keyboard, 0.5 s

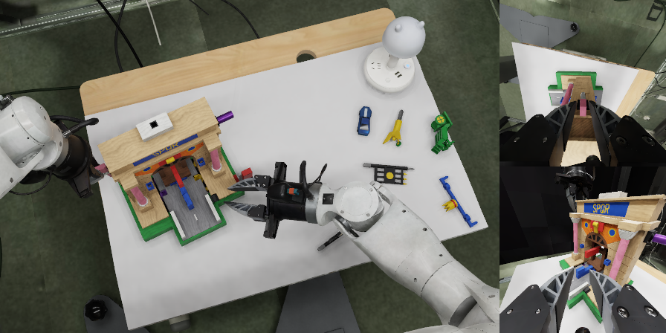R -30 1068 297, -93 31 17, 16 -3 99, 25. L -281 990 330, 22 97 11, -45 0 89, 21. Camera 1230, 0 95 32, 100 0 0

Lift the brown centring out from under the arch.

R> a6 f7 s9 i13 q10 l12
